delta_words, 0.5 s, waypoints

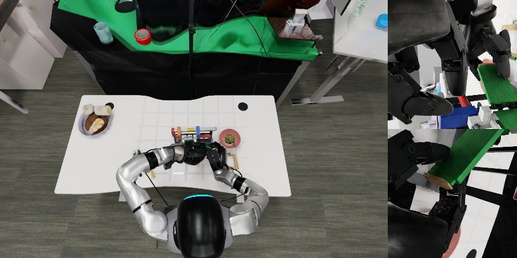R 42 970 340, -81 36 46, 48 -2 87, 5, tips -8 82 124, 3 97 123, -44 50 62. L -14 861 326, 10 45 88, -61 -68 42, 12, tips -14 -78 124, -12 -99 123, -52 -47 58. Camera 1077, -2 91 42, 100 2 0

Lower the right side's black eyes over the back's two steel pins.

R up 1 tipaway 0 open 12t500497501i500500500 L right 0 tipaway 0 open 6t500499500i500500500
